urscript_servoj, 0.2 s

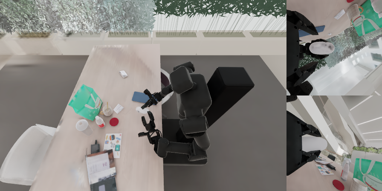R joints 26 -30 20 -118 -83 8 34, 331 -16 213, 61 74 29, 42 0 -91, 60. L joints 24 10 2 -121 61 55 -44, 293 -5 197, 38 -91 18, -42 0 91, 108. Camera 280 528 1220, 3 -57 -82, -100 -5 0
servoj([0.4616, -0.5247, 0.3491, -2.0657, -1.4487, 0.1447, 0.5888]) # right
rq_move(114) # right
servoj([0.4254, 0.1799, 0.0429, -2.1112, 1.0577, 0.9663, -0.7595]) # left
rq_move(0) # left

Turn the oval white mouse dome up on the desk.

rq_move(211) # right
servoj([0.4206, 0.2151, -0.0023, -2.1005, 1.1000, 0.9099, -0.7220]) # left
